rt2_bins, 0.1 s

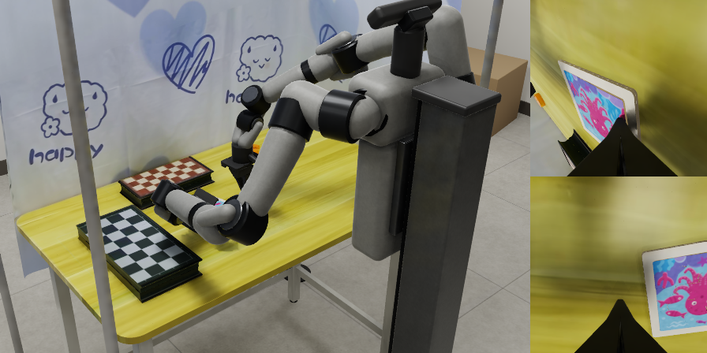R 444 63 46, -1 0 -100, -9 100 1, 0. L 417 187 13, 28 -67 -68, -6 70 -71, 0. Camera -818 1024 969, 67 -55 -49, -64 -77 0

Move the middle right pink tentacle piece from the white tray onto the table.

0 128 128 128 128 128 128 255 125 123 127 128 128 128 255
